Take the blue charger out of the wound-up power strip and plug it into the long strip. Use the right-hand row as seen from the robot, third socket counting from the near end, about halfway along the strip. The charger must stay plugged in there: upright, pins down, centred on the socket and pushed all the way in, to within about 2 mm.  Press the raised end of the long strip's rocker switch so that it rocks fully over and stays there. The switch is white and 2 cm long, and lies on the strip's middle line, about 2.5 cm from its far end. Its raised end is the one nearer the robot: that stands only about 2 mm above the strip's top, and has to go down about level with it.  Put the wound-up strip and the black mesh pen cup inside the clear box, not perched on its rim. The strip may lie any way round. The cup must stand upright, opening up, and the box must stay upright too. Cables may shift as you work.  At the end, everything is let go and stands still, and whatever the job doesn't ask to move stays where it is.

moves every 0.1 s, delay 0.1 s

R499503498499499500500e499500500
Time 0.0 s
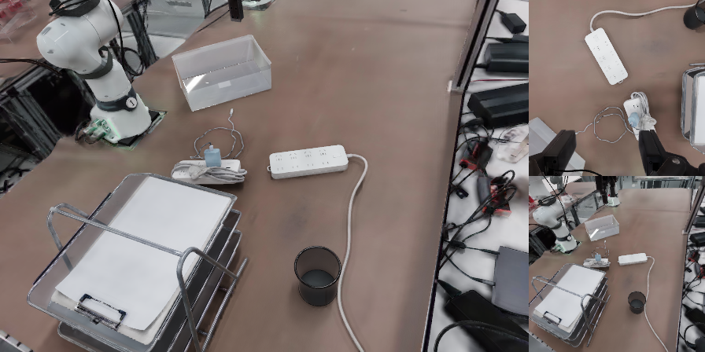C548 R485573418498600502461501408064e380517467

R497511494498495501500e498500501
R494523488495490502500e495499502
R491534483493486503500e493498504
R487542480491481504500e490498505
R483548478490476506500e488498506
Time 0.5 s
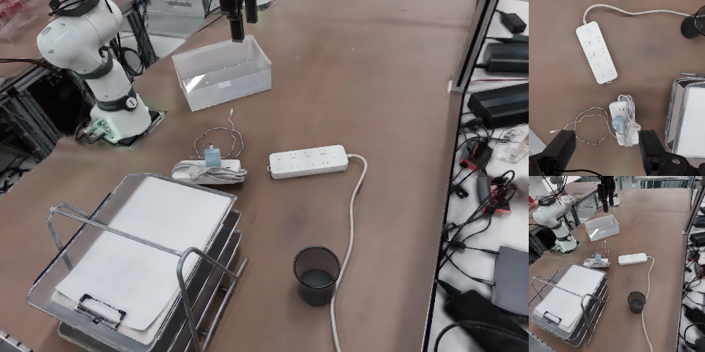C548 R482583412494600494478493403064e378517467

R479553480489471507500e486497506
R477557484490467508500e485498507
R474559489491464509500e483498507
R473559494492462511500e485498507
R472559502494460512500e485499506
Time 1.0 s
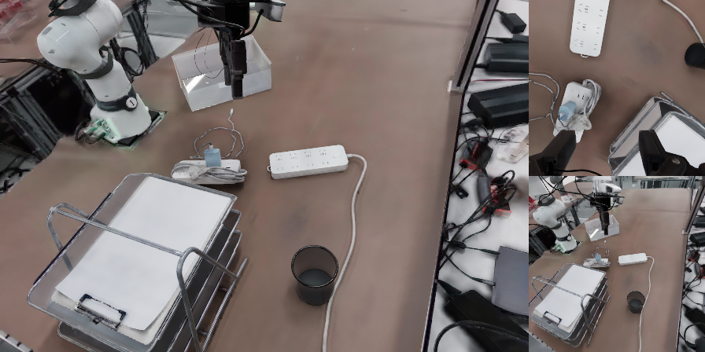C548 R471612403488595472538478410064e372516470

R472558511496459512500e485499506
R472555517498460511500e484499506
R471552523500462510500e485499506
R473546528501465509500e486500505
R475539528502469508500e487500505
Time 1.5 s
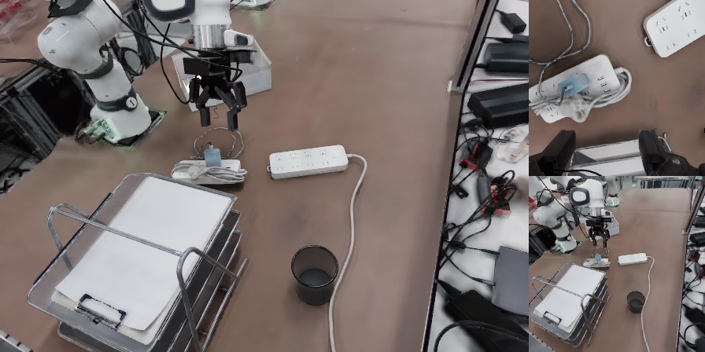C548 R456642412493592461592491462064e366515472

R478531526502474506500e490500504
R483523520502481504500e493500503
R490512511501490502500e495500502
R497503503500497501500e498500500
hold
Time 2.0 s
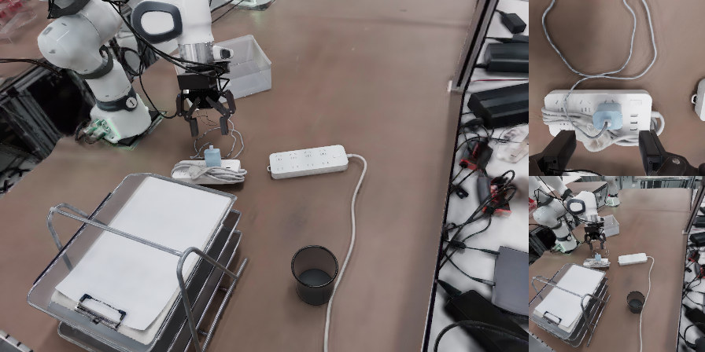C548 R447655422499593462600500496064e362515474

hold
hold
hold
hold
hold
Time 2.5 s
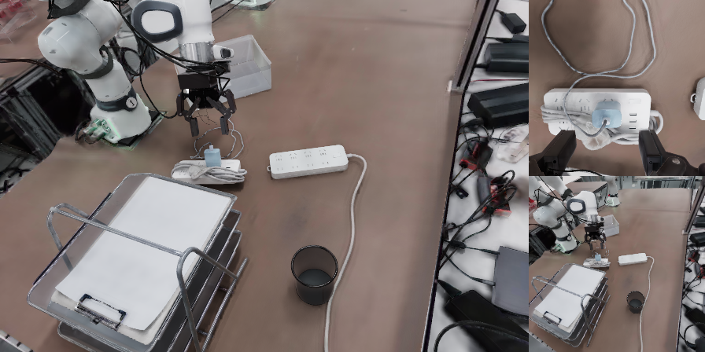C548 R447654422498592462600500496064e362515474

hold
hold
hold
hold
hold
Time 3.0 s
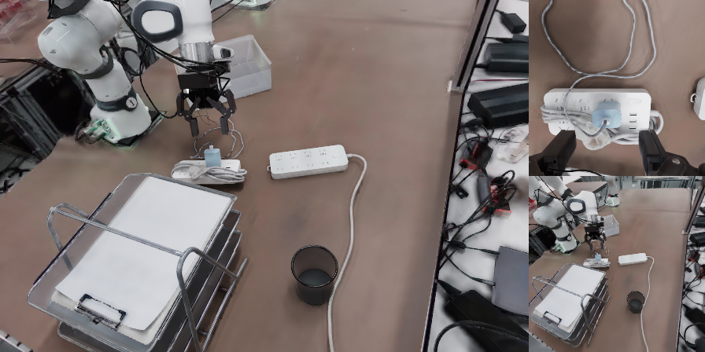C548 R447654422498592462600500496064e362515474

hold
hold
hold
hold
R498511498505499500489
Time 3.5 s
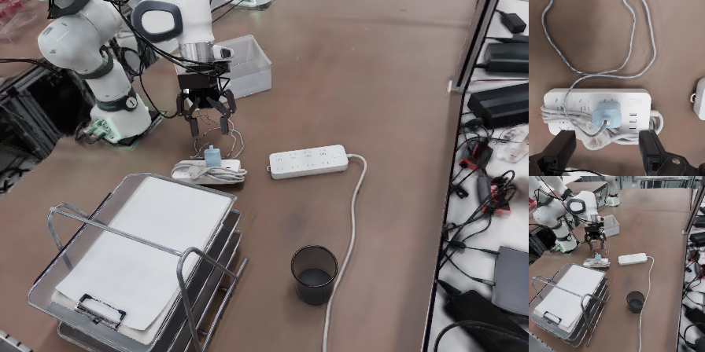C548 R447654422498592462600500496064e363515473

R497521496510499500489
R498518496509500500491
R501512496503500500500
R501510499
R499515497501500500500
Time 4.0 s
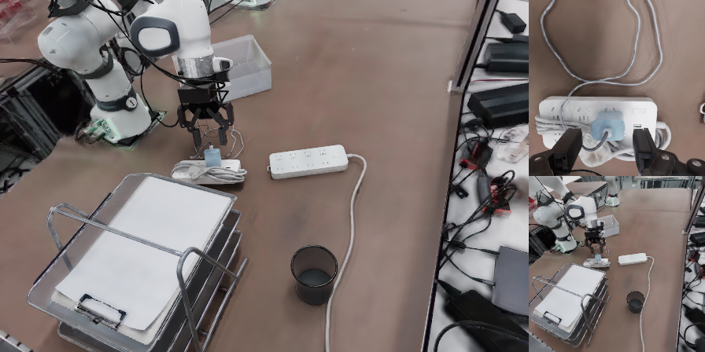C548 R446662420498595470600501497053e368515470

R501512496
R502507496
R501506497
R500507497
R501507496
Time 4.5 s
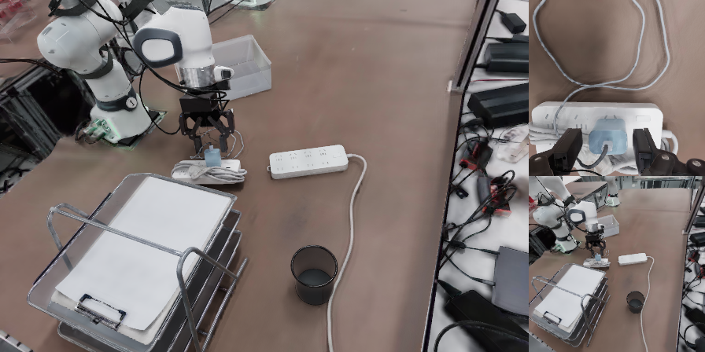C548 R446667419498596471600501497053e374516467

R501506497
R501506498
R501503498500500500460
R501500499500500500460
R501499499500500500460
